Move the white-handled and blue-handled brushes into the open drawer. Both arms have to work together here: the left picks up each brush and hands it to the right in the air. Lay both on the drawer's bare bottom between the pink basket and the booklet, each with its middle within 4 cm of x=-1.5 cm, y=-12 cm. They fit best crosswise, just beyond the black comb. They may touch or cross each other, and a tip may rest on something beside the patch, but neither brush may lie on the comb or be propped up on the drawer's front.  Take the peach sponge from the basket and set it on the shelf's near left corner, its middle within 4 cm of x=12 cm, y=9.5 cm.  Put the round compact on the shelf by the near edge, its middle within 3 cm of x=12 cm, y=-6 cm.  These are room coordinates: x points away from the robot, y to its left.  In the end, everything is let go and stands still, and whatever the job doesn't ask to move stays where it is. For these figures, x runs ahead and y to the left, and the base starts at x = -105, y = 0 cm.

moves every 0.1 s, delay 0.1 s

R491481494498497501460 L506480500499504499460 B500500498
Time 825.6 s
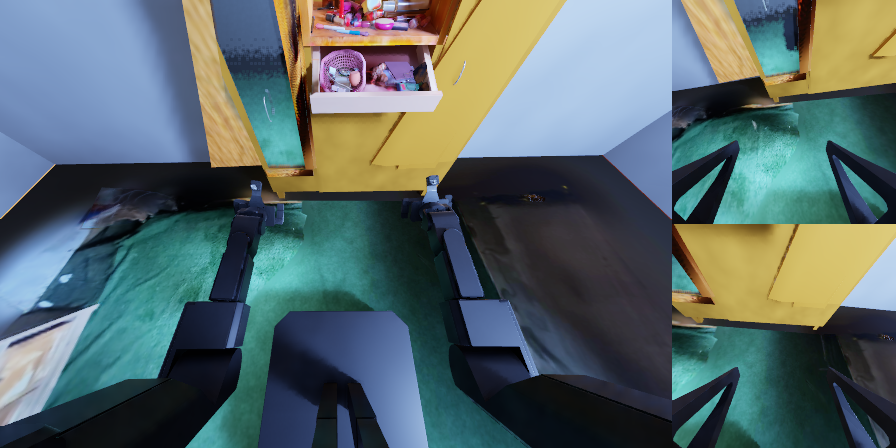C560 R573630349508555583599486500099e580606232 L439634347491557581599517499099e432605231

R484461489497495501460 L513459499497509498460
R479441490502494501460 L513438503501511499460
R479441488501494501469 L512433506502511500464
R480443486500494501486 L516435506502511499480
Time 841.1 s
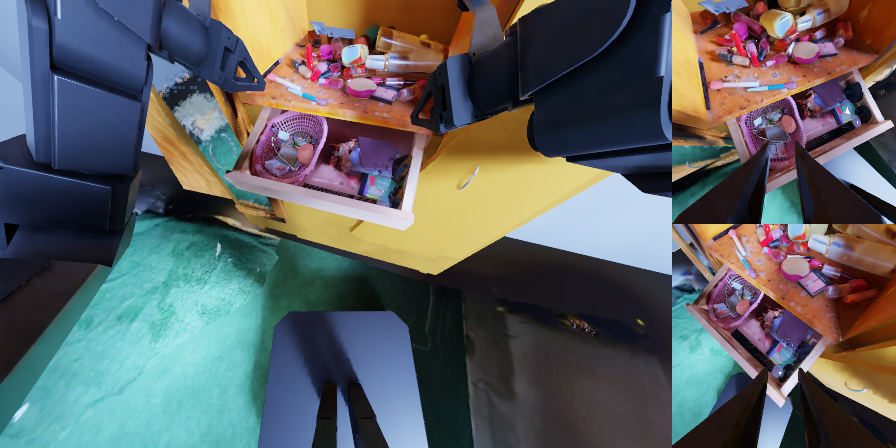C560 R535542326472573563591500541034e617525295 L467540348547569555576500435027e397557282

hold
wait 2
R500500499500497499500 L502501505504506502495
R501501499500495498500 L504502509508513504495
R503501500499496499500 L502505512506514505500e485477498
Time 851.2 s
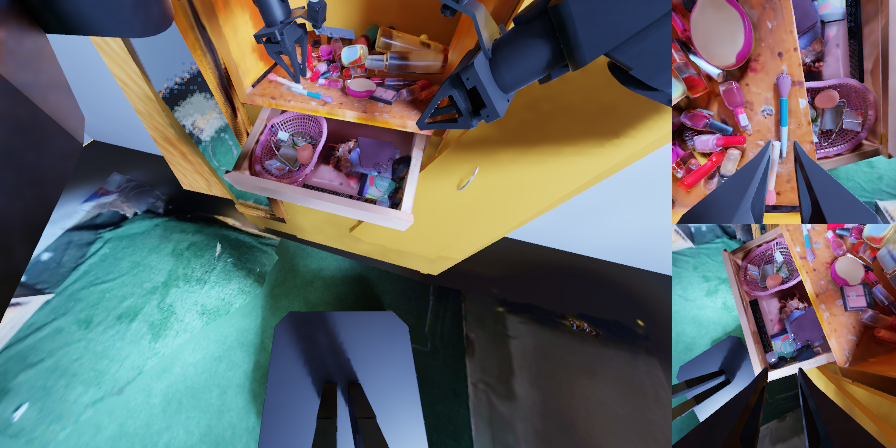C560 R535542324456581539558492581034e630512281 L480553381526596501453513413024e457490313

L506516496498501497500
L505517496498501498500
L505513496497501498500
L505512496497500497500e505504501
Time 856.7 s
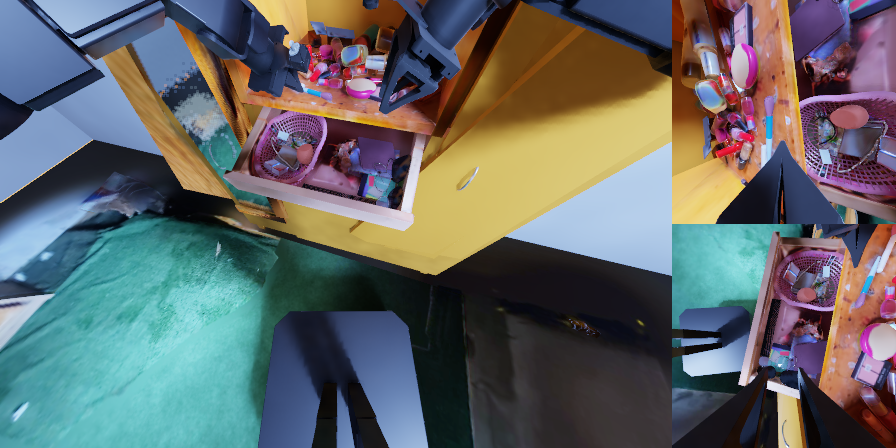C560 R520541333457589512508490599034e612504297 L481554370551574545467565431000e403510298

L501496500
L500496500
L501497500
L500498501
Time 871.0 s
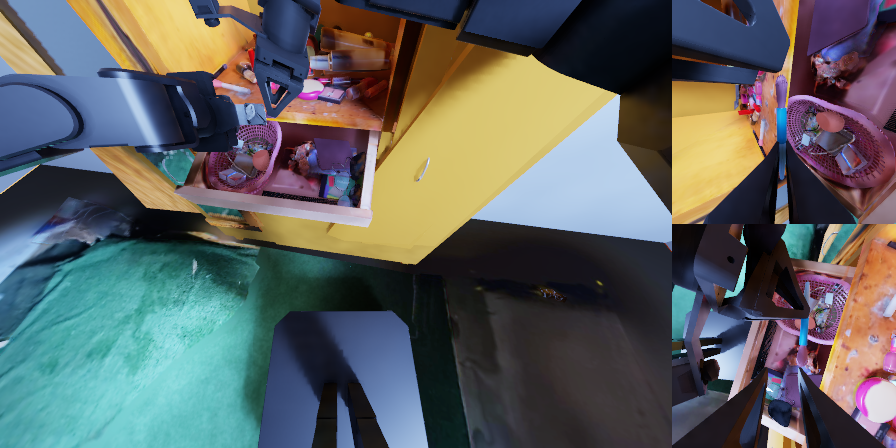C560 R473547336458591499485494599034e568501315 L455554341514550586502586449007e378520266

R491507502 L508507487500498499494
R492506503 L507506489500498499494
R492506503 L506508488500498499494
R491506502 L506507489500497499494
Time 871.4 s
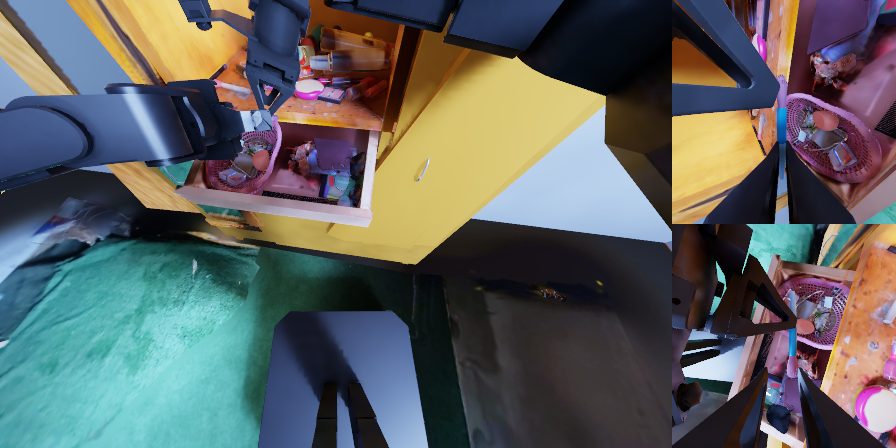C560 R470548337458591499485494599034e564501315 L456554338509548588506587452007e379522268

R495506501 L506509490
R498505501 L507507493
R499504502 L503506496
R499504502 L502506496
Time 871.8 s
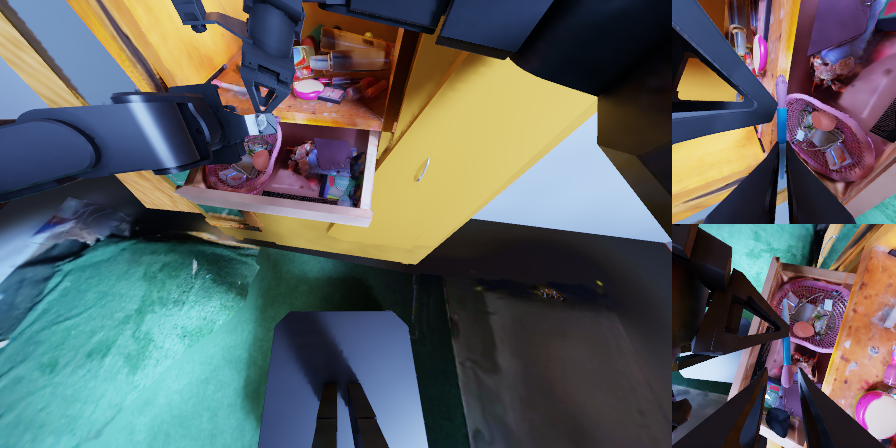C560 R468548337458591499485494599034e563502315 L457554337507547588507588453007e379523269

R499504501 L502506496
R499503499 L502506496
R499502499 L501504497
L501503499
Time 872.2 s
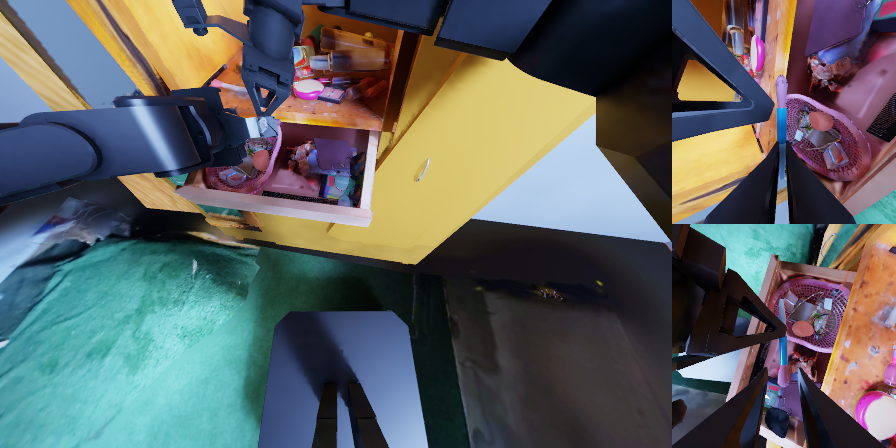C560 R468549337458591500485493599034e562502315 L457555336507548588507587452007e379524269

L500502499
hold
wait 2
R497506500
R494511500
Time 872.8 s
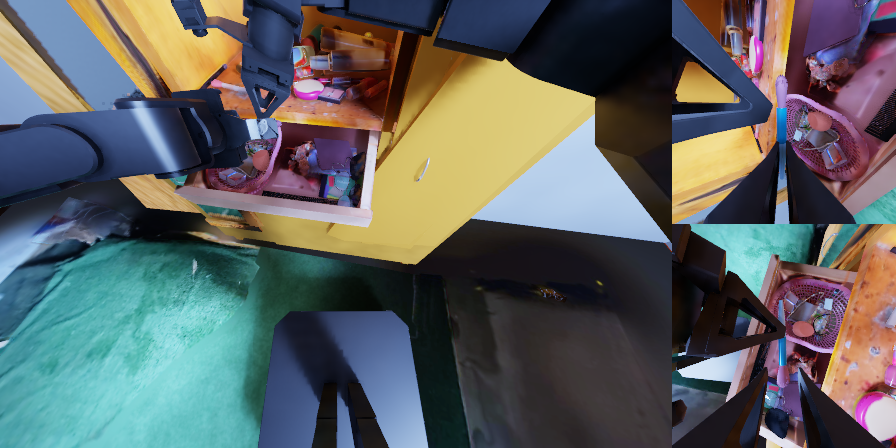C560 R468550337458591500485493599034e562502315 L457555336507548587507587451007e379524269

R494513499
R497507500
R498504502
R497504502
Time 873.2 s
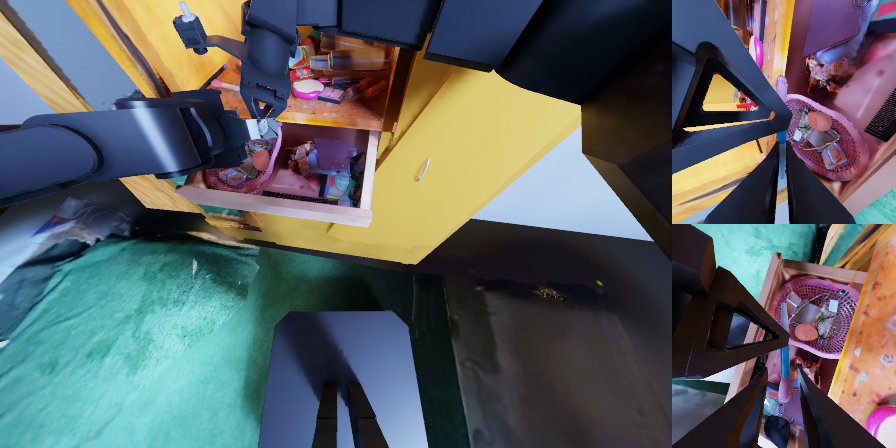C560 R466553337459591499484493598034e560504316 L457555336507548587507587451007e379524269

R497507501
R497508501
R497507501
R497505501
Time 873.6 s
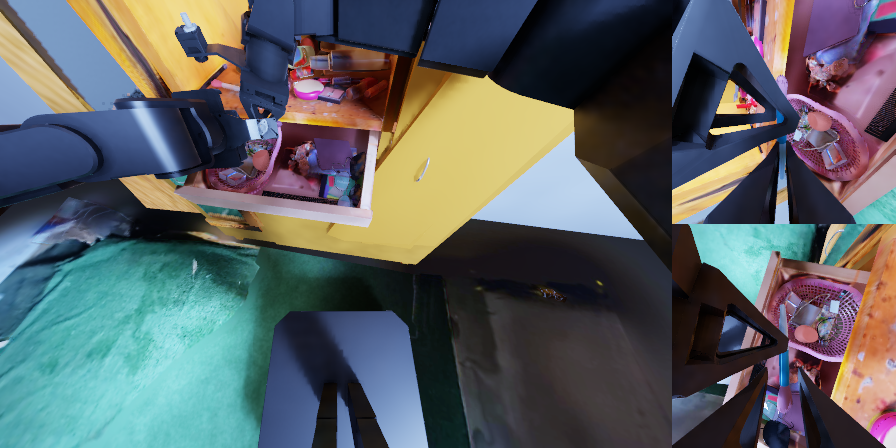C560 R465556337459591499484493598034e559505316 L457555336507548587507587451007e379524269

R499502501
R500501502
R501500502501500500466
R501500502500500500466
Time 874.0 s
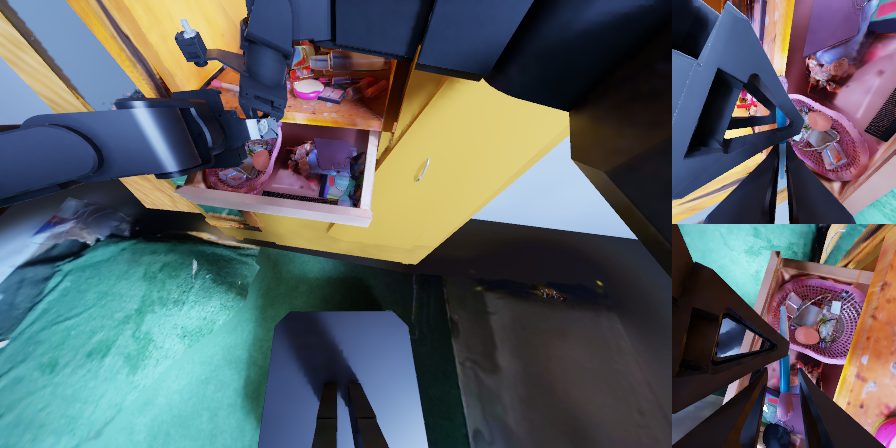C560 R464557336459591500484493598027e558506316 L457555336507548587507587451007e379524269

R501499501500500500481
R500499502500501501491
R500499501500501501491
R500499501500501501491
hold
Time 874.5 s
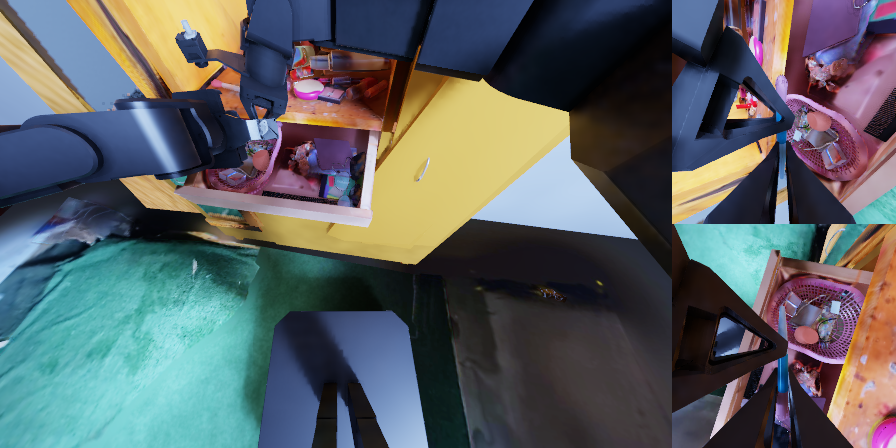C560 R464557337459591500484493598010e558506316 L457556336507548587507587451007e379524269

hold
hold
hold
L500500501500500500530
L500500501500500500530
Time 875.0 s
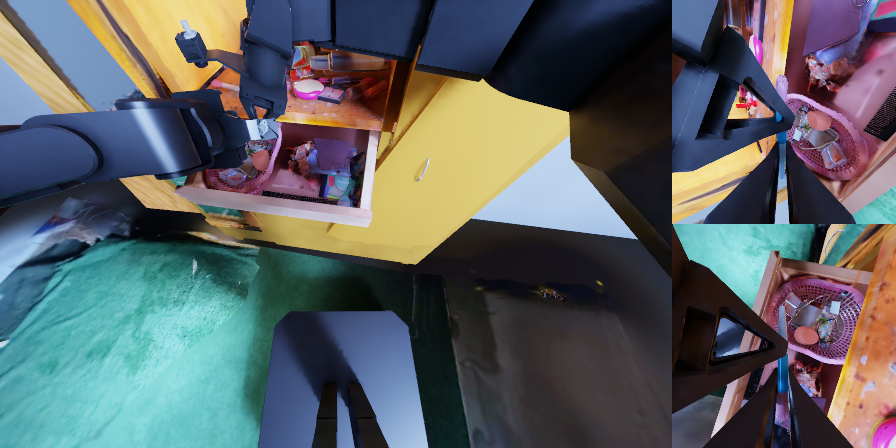C560 R464557337458591500484493598010e558506316 L457556336507548587507587451010e379524269

L500500501500500500523
L500500500500500500505
hold
hold
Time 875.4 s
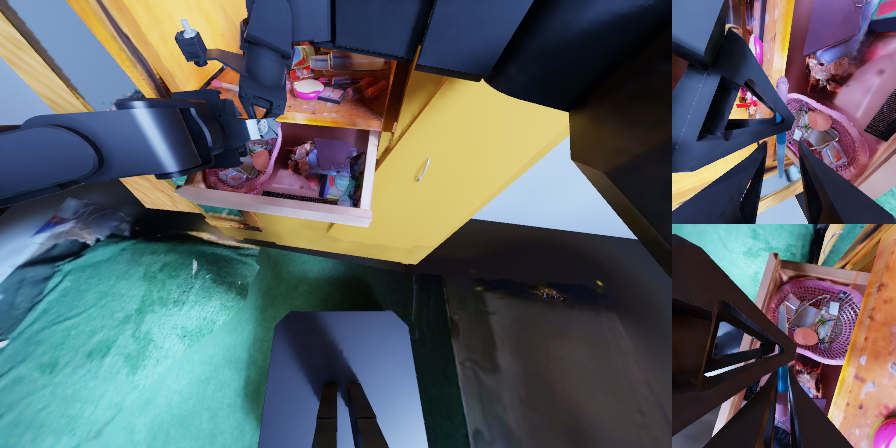C560 R464557337458591500485493599010e559507316 L457556336507548587508587451035e379524268

hold
R510512498 L497495492
R518523497 L494491484
R526531495500504498491 L493490481500498499495
R526533495502509496491 L493486485501496497495
R522530489503511495491 L497488494499492494500
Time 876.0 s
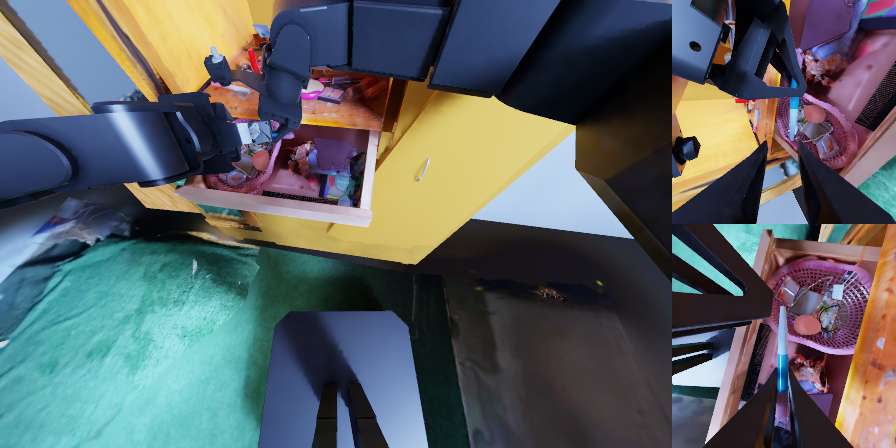C560 R470565338459591505491491599010e564511316 L455554331505549587509586450032e378523266

R520529486504512494491 L496491500498488492500
R518529485504511494491 L499492506499487491500
R517527486503510495491e509521499 L502496508498486490500
R513524489502507496491e507521499 L501498509497486490500
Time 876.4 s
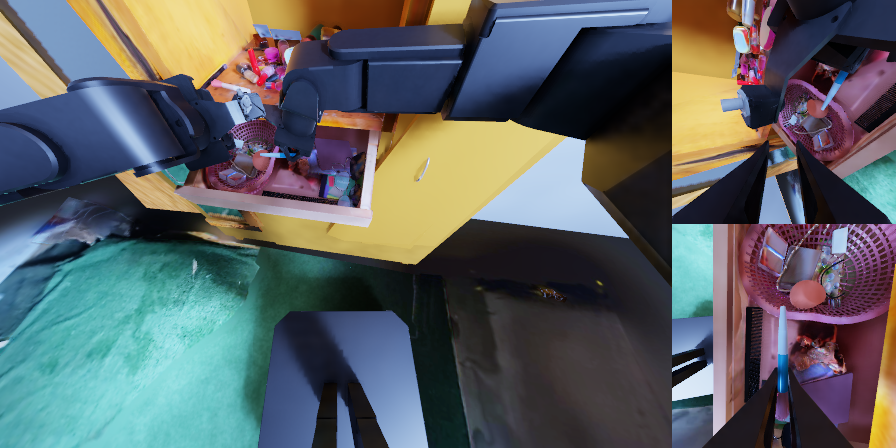C560 R478575336469593519510483598010e569515316 L452551331494551586528583453031e379524268

R509521490500505498491 L499501510495485490500
R505515496501503499491 L497500510496484490500
R503514498 L499499511497485490500e515462523
R503515499 L497498510496486493500
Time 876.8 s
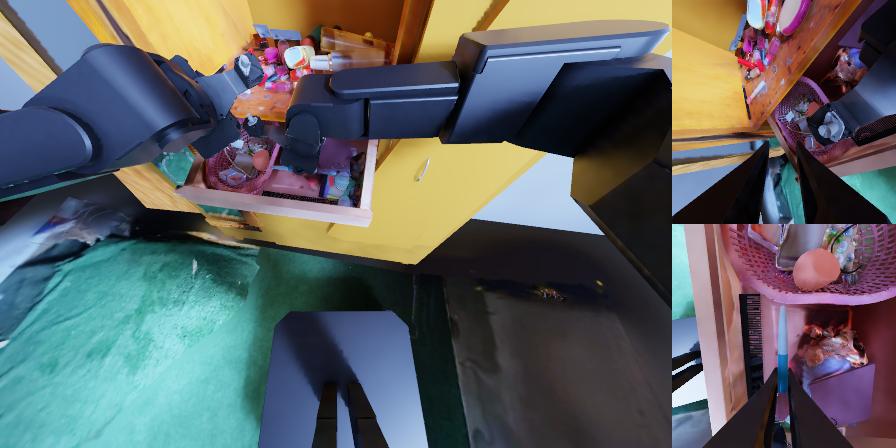C560 R480582334472593523517481597010e570521316 L452550334484557581553574459031e384523275

R502515499 L496497511497485495500
R501514500 L497501510496485494500e525453521
R501514500 L497498510496486494500
R501514502 L495497510497484493500
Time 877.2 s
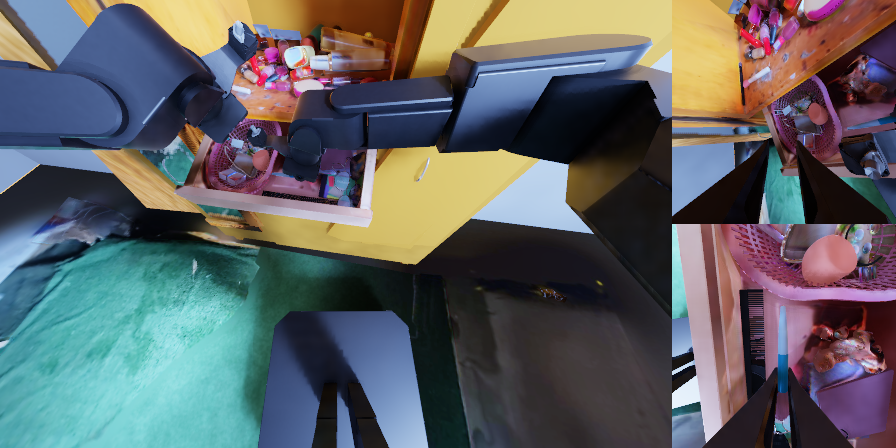C560 R480586333472593523516481597010e570524316 L450549337475564573571563469031e392504284

R500513503 L495498511497484492500e520474512
R500512502 L498495512497485493500
R498510501 L496495512498484493500
R497509500 L496497511497484492500
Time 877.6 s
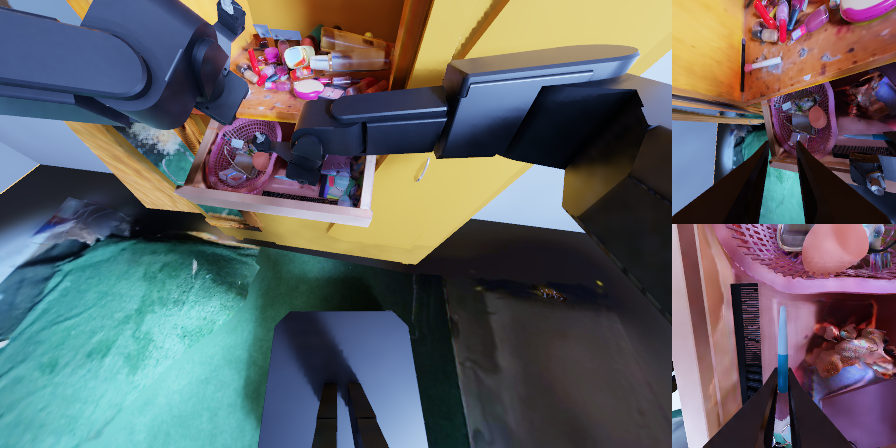C560 R481590334473593523517481597010e569526316 L449549340468572562584552484031e398496288

R496508500 L497493513498484492500
R496508500 L496494512497484491500
R496508500 L497494513498484492500
R496508499 L497493514499483491500e512490506
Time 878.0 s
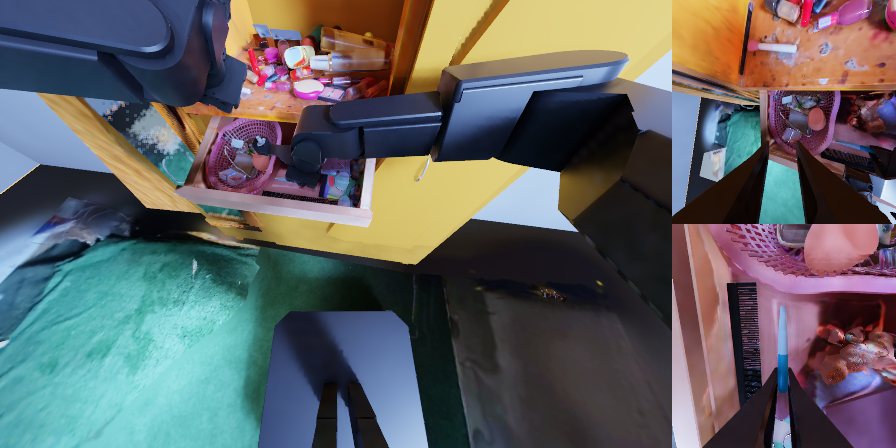C560 R480592334473593523517481597010e568527316 L446550343464579549592540502031e403493291

R496508499 L500491515498484491500
R496509499 L500491519499484491500
R496508500 L501494520498483490500
R497506500 L503496523498483490500
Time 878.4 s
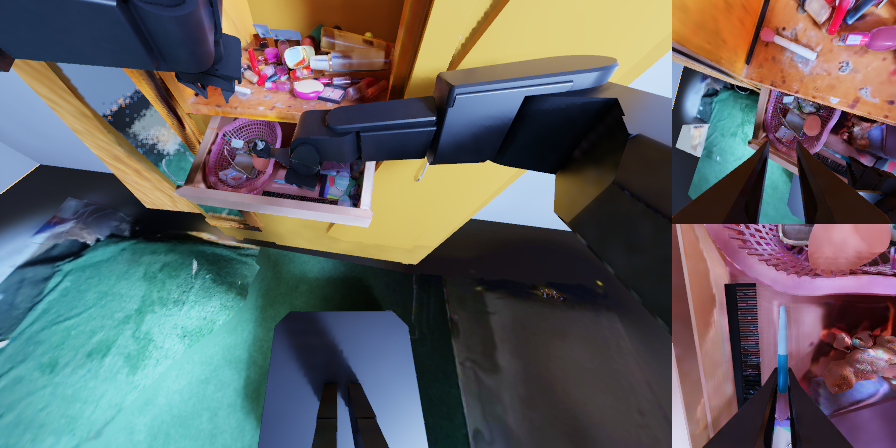C560 R479594334473593523517481597010e567528316 L445548348465586538593529522031e407491294

R498504500e498506500 L504499525497483490500
R498503499e498506499 L504501526497482490500
R498504498 L504502527497482490500e521500513
R499504499 L505501528496483489500
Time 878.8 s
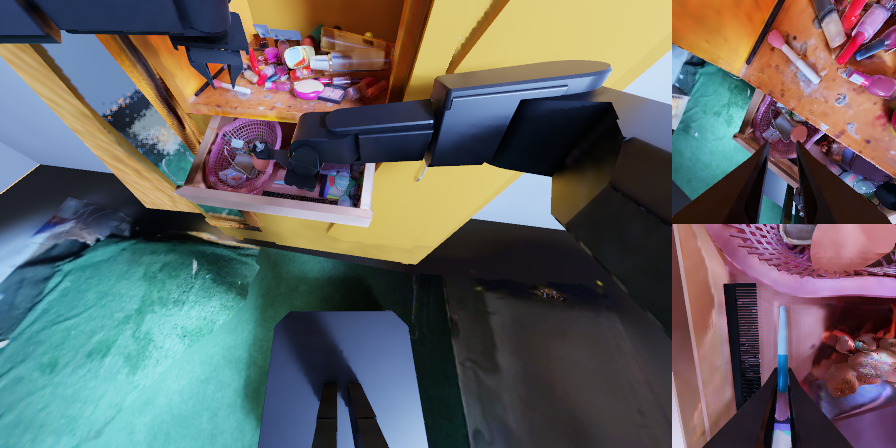C560 R479595334473593523517481597010e567529316 L447548357470592526589517543031e413491298

R499504499 L503496531499482491500
R498503499 L503499530498481490500
R499503499 L504504525496483490500
L502503517498489493500e519498507
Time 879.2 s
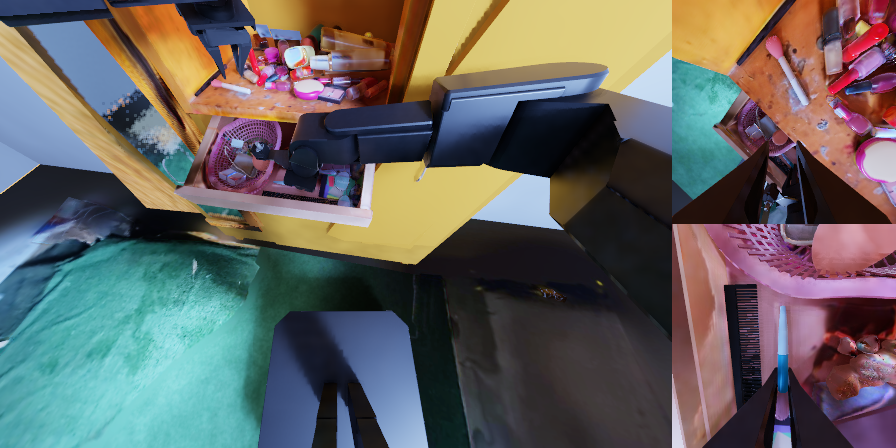C560 R478595334472593523517481597010e567530316 L448547367477596517578508562031e421492303

L498503513499494496500e512496504
L493498515501496500500
L494498514501495500500
L497502510500497499500
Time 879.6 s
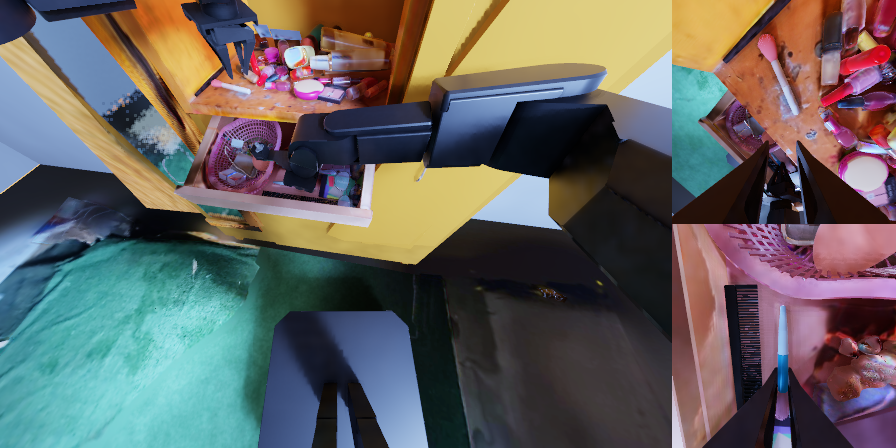C560 R478595334472593523517481597010e567530316 L448549372483598512573504568031e426492305

L497503508
L497505507499497499500e510494502
L499507507499497499500e513493502
L496500510501498503500
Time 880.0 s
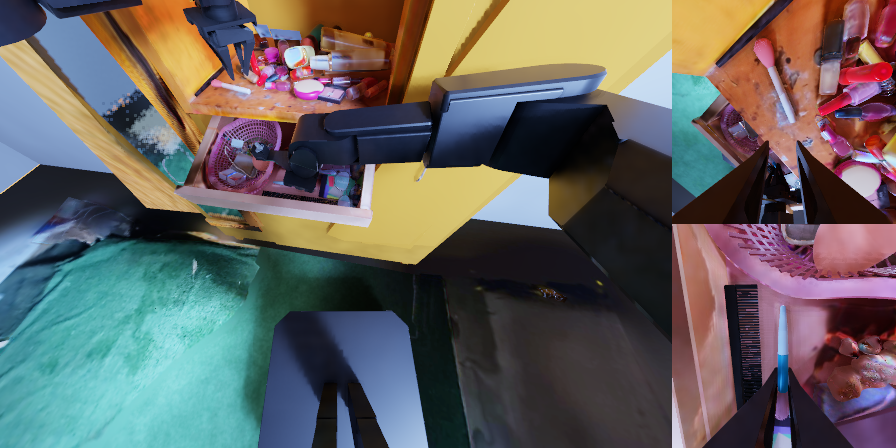C560 R478595334472593523517481597010e567530316 L447551375485598511571503570031e428492306

L497494507
L498497503
L499498501
L500498501
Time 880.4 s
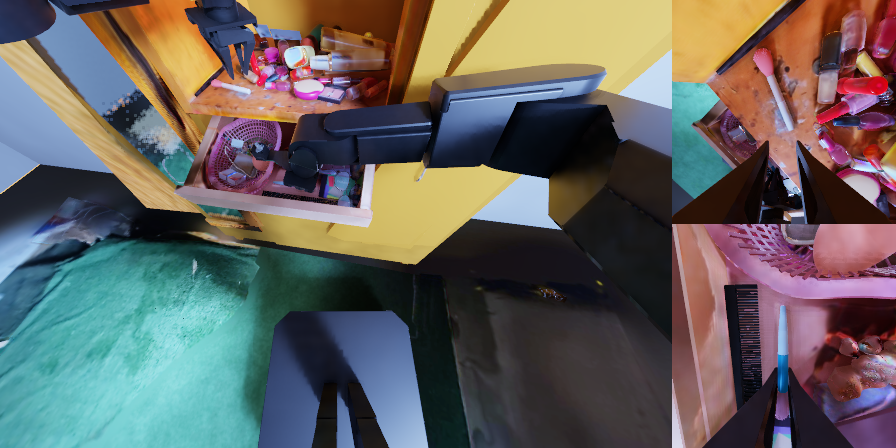C560 R478595334472593523517481597010e567530316 L446551377483598511570504571031e431492307

L501498501
L501498501
L501497500
L501498500
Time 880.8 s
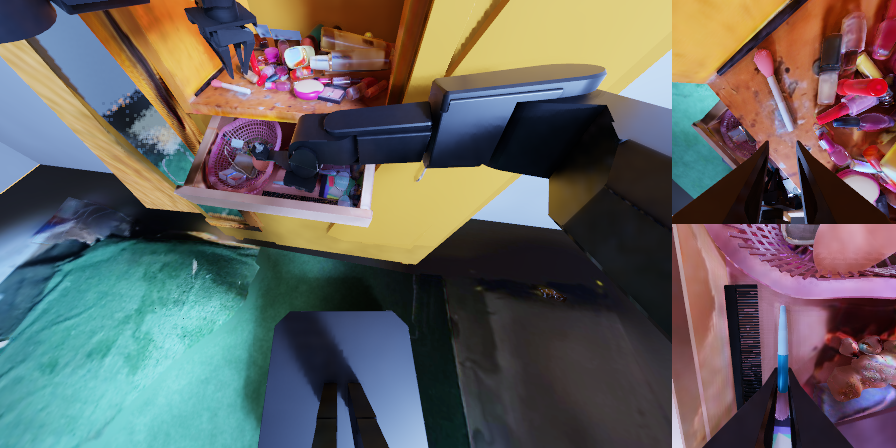C560 R478595334472593523517481597010e567530316 L446551377483598511570504571031e431492307

hold
hold
hold
R500500500500500500514 L496507505
R500500500500500500509 L493513511
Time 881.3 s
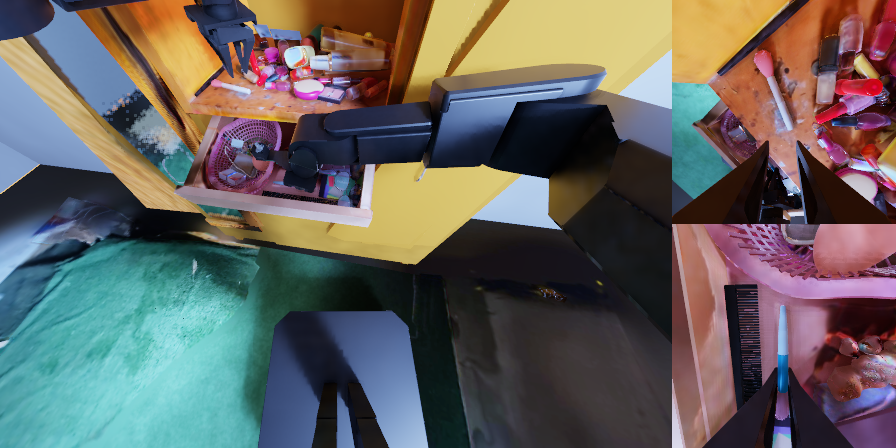C560 R478595334473593523517481597011e567530316 L446550378483598512571503571031e431492307

R501500501501500500507 L490518512
R502499503 L490524509
R502499503 L492523505
R502499503 L495519503
